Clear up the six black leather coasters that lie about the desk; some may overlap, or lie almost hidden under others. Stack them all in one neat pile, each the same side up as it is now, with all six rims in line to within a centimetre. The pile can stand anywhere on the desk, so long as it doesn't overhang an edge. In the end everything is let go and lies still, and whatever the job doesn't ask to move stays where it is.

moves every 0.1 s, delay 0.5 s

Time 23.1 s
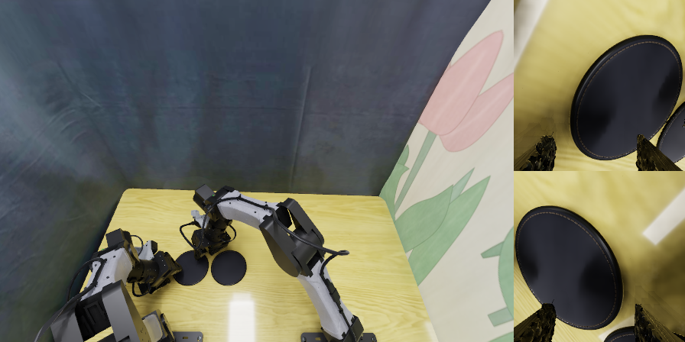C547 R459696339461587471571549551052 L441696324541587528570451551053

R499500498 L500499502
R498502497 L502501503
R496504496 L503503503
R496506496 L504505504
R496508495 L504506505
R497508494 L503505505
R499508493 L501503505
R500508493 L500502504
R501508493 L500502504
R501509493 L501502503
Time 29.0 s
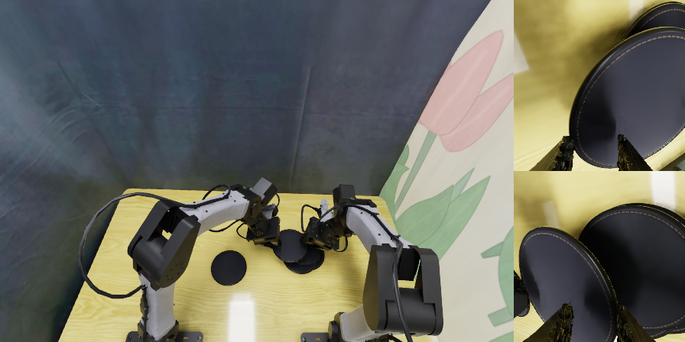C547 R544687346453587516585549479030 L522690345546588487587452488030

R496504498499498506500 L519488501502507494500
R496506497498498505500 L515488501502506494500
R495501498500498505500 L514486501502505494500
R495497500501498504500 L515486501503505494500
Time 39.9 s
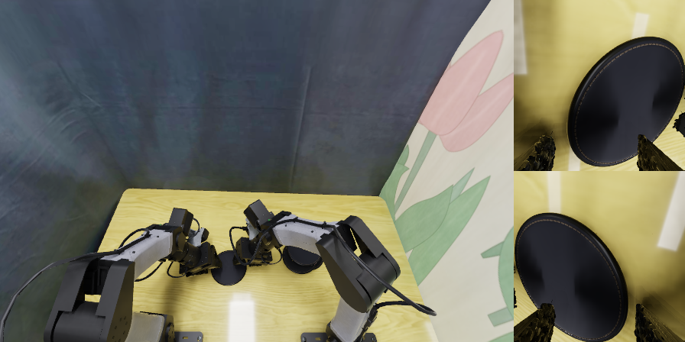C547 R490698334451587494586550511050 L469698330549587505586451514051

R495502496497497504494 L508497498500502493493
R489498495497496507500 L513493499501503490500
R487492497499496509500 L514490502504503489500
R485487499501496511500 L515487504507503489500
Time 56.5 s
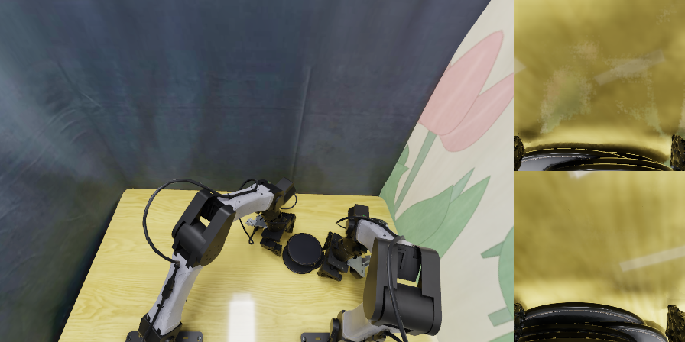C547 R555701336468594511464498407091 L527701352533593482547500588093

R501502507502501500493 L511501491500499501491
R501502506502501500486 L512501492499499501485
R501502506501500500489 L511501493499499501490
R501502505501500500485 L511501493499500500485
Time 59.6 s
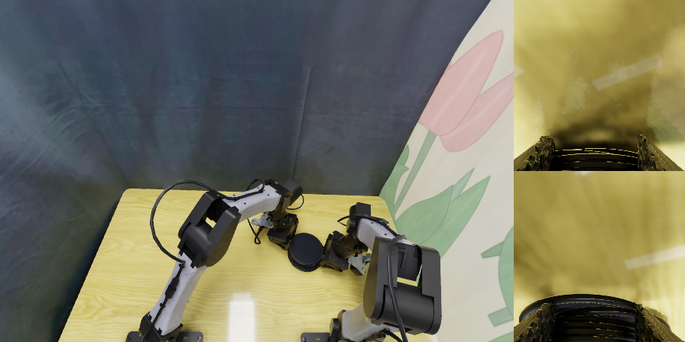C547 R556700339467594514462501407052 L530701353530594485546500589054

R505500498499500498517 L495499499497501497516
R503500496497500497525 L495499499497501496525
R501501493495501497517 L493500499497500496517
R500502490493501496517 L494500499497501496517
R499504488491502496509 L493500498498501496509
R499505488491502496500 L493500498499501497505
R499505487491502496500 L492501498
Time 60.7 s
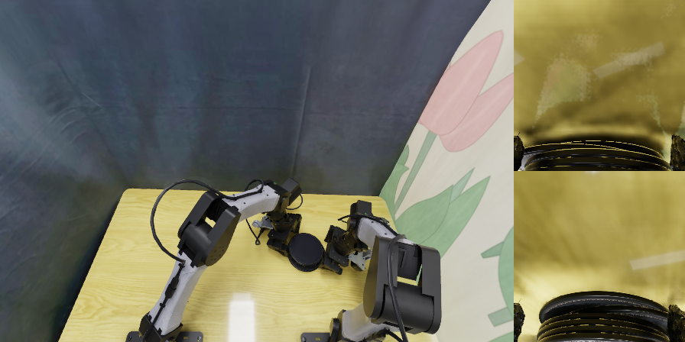C547 R557700342469593519464506407092 L532701351538590480546501589093

R499508487492502497500 L493501498
R499508487492502497500 L492501498
R499508487492502497500 L492501498
R499508487492502497500 L492501498
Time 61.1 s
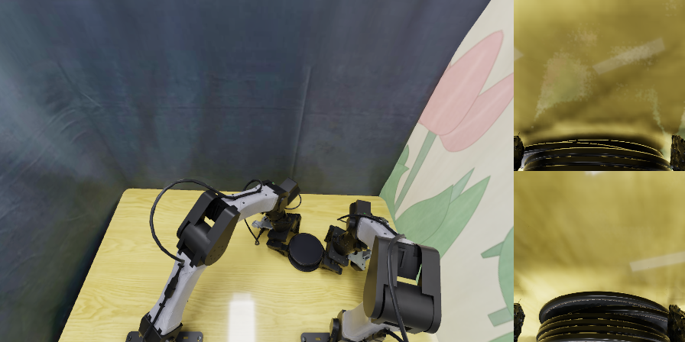C547 R557700342470593518464506407093 L532701351538590480546501589093

R499508487492502497500 L492501498
R499508487492502497500 L492501498
R499508487492502497500 L492501498
R499508487492502497500 L492501498
R499508487492502497500 L492501498
R499508487492502497500 L493501498
R499508487492502497500 L493501498
R499508487492502497500 L492501498
R499508487492502497500 L492501498
R501504491492502497500 L493501498
R502500494492502497500 L492501498
R503497495492502497500 L492501498
R504494495493502497500 L493501498
R506493493495502497500 L492501498
R507493491495502496500 L492501498
R507495489495502496500 L492501498
R507496487495502496500 L493501498
R505498487495501496500 L493501498
R505500487495502496500 L493501498
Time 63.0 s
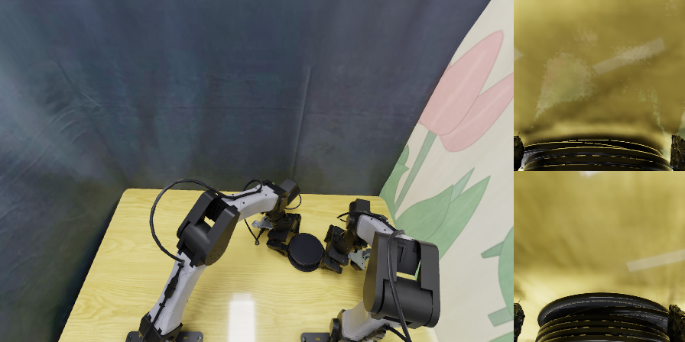C547 R557700342469594515464503407093 L532701351538590480546501589093

R504501487495502496500 L493501498
R503503487495502496500 L493501498
R502504487495502496500 L493501498
R503505487495502496500 L493501498
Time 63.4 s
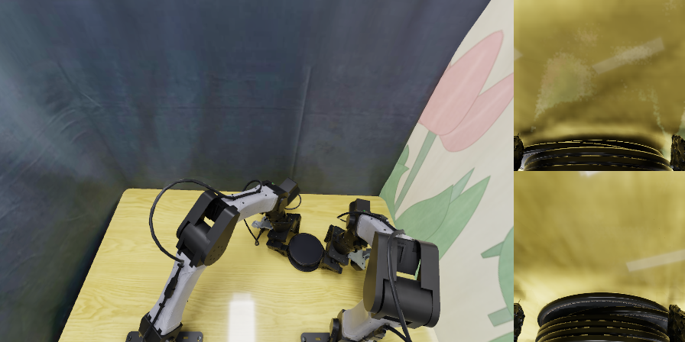C547 R557700342469594515464503407093 L532701351539590480546500589093

R502505487495502496500 L493501498
R502506487495502496500 L493501498
R502506487495502496500 L493501498
R502505487495502496500 L493501498
R502505487495502496500 L493501498
R502506487495502496500 L493501498
R502506487495502496500 L493501498
R502505487495502496500 L493501498
R502505487495502496500 L493501498
R502505487495502496500 L493501498
R502505487495502496500 L493501498
R502506487495502496500 L493501498
R502505487495502496500 L493501498
R502505487495502496500 L493501498
R502505487495502496500 L493501498
R502500491495502496500 L494496500
R502494494495502496500 L495492501
R503488496495502496500 L495487502501500503500
R504482497495502496500 L494482503501501504500
R506479496496503497500 L492480503501500504500
R508479493496503496500 L490480505502500504500
R509484488496503496500 L485486503502500505500
R510486487496503496500 L485486504502500504500
R511489488498502496500 L486487505503500503500
R511493488498502496500 L487489505503500502500
R509493489498502496500 L488489505503500502500
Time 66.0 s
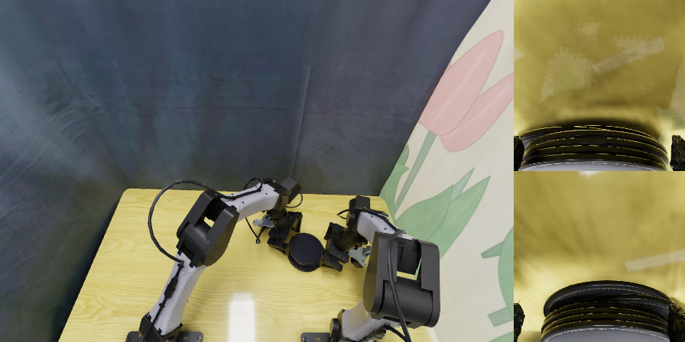C547 R557698343469594514464502407093 L533699351538590479546501589093

R507493489498502496500 L488489505503501502500
R506493489498503496500 L489488505503501502500
R506493489498503496500 L489488505503501501500
R506493489498503496500 L489488505503500501500
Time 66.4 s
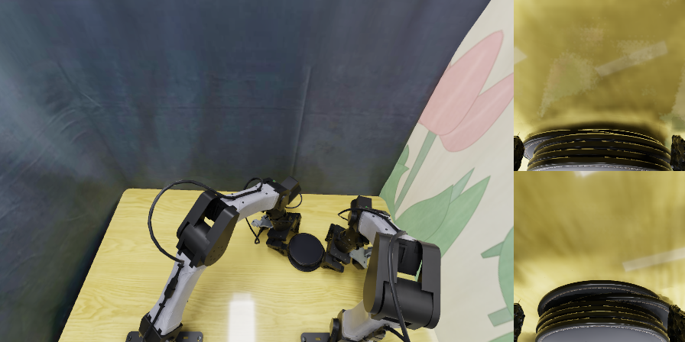C547 R558697342468594513464501407093 L531699351536591479546502589093

R507493490498503496500 L489488505503500501500
R506495490497503497500 L490488504
R504498491496502498500 L492487504
R502501493496501499500 L496487503
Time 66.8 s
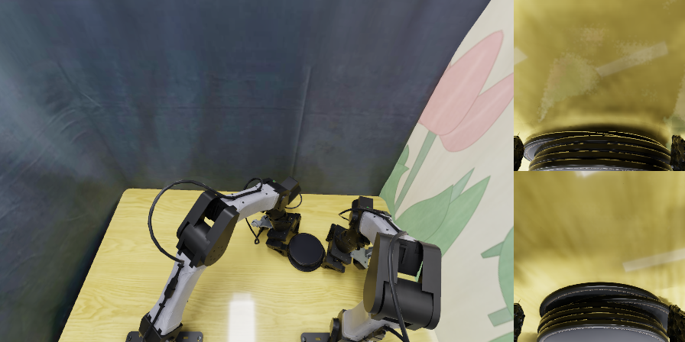C547 R558697341469594513465501406093 L531699351536591479546503589093

R501501496 L498490501
L500495500
hold
L500503499
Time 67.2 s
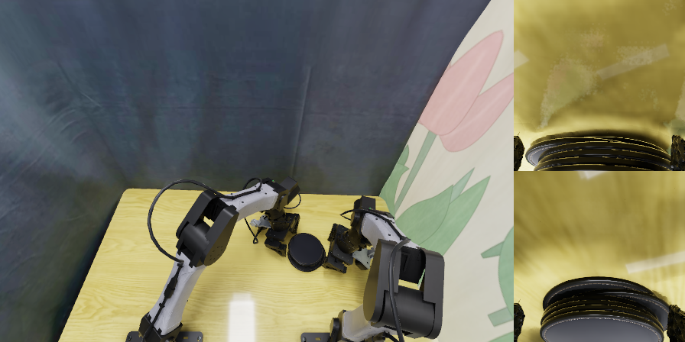C547 R559695340471595514464502407093 L529699351534592479547503588093

R500500502 L501503500
R500500502 L501502500
R500500502 L501502500
R500500502 L501502500
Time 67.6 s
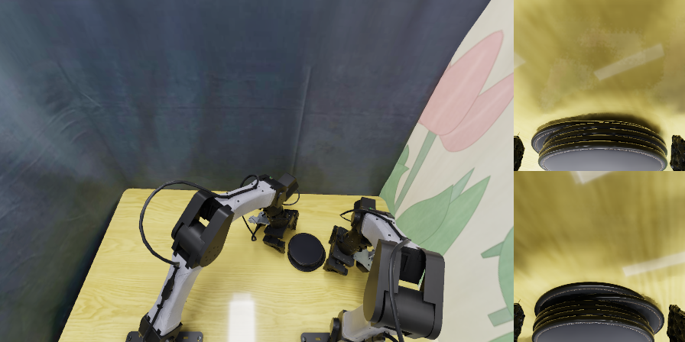C547 R559695338471595511463500407093 L529696352535592481547500588093

R500500502 L501502500
R500500502 L501502500
R500500502 L501502500
R500500502
R499504502500500499500 L502505499
R497508502 L502509498
R495511502 L503512498
R495514502 L504514499
R493516501 L506512502
R493515502 L507513502
R494513503 L508512501
R494512502 L507513499
R495511501 L507513498
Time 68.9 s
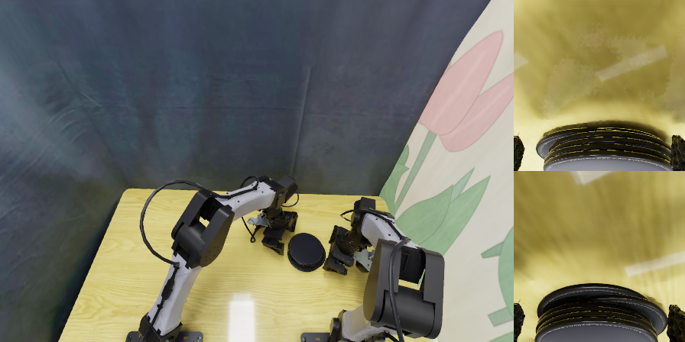C547 R559696339472595512461500408093 L528697351534592480547502588093

R495510501 L507513498
R497508501 L506512498
R497507500 L506512498
R497507500 L505512499
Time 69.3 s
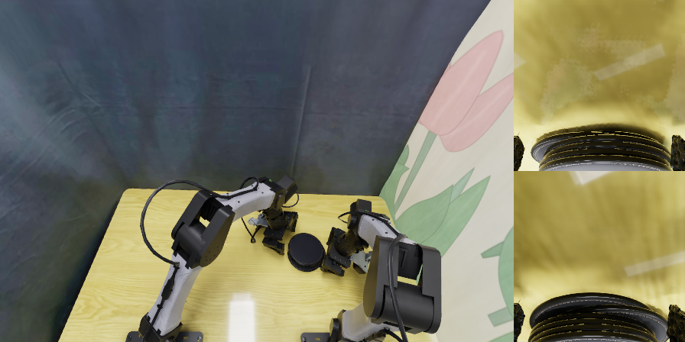C547 R558699339472595512461500408093 L529698351535592481547500588093

R497507499 L505512498
R497506499 L504512498
R498503500 L502509499
L501505500
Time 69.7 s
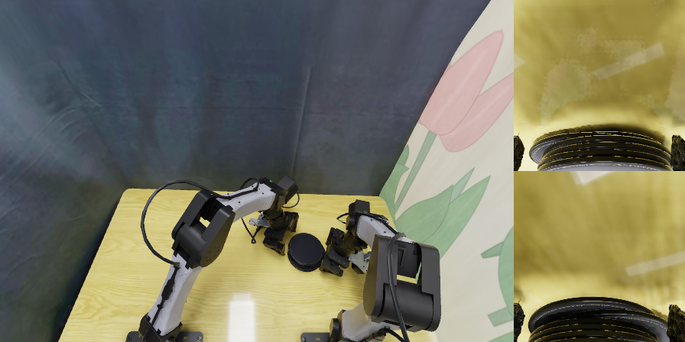C547 R558700340472595512461500408093 L529698351536592482547499588093

hold
hold
hold
R498500500 L503501499
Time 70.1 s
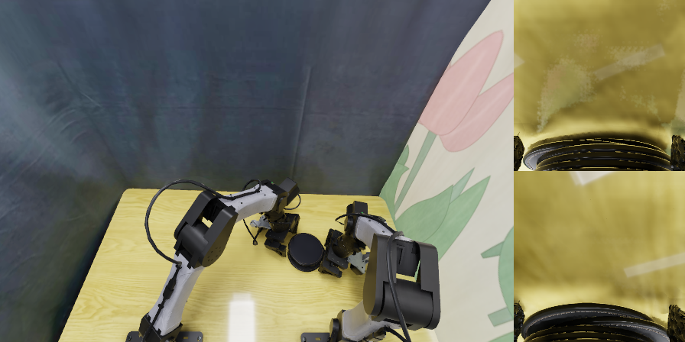C547 R557701339472595511462500407093 L530701351535592481547501589093

R495501501 L506501498
R493501502 L509501496
R491501502 L511502495
R490501502 L511502495
R491501502 L510502496
R493501501500501501493 L509501496499501500493
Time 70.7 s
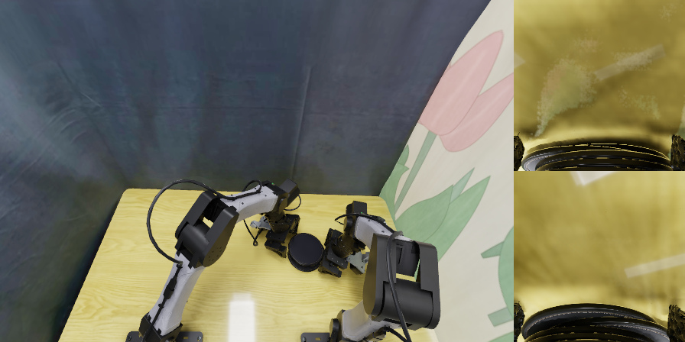C547 R557701339472595512462500407093 L530701351535592481546501589093

R492501502500500501493 L510501496499501500493
R492501502501500501490 L511501496498501499490
R491501502501500502493 L511501495498501499494
R491501501501499503491 L511501494498501499491
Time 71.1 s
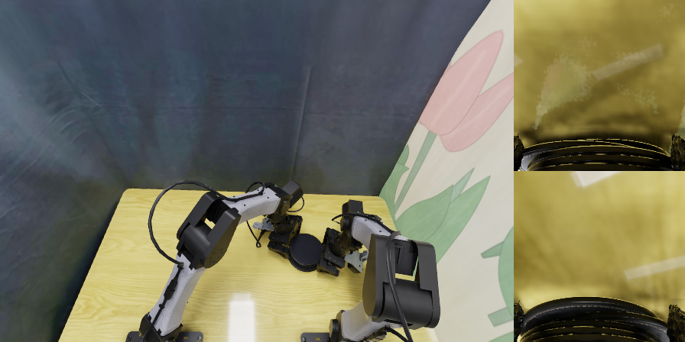C547 R555701340474596511462501407093 L532701350535592482546500589093

R491501501501499503493 L510501493498501498494
R491501501501499503494 L510501493498501498500
R491501502501499503495 L510501493497502498500
R491501501501499504505 L510501493497502498500
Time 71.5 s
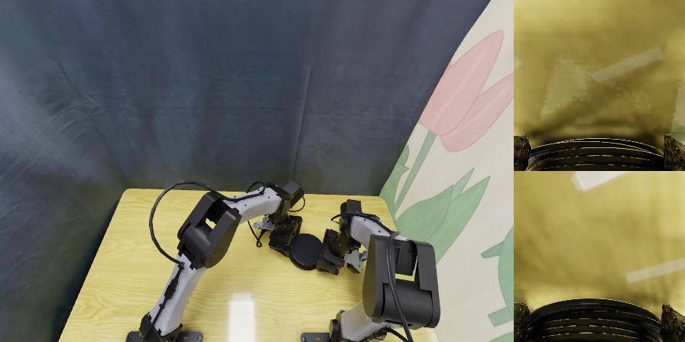C547 R555701340476596511461501408082 L533701351534592483545499589082

R491501501501499504500 L509501493498502498500
R491501501501499504490 L508502493498502498495
R491501502501499504490 L507502493498502498495
R490502502501499504489 L506502493497502498494
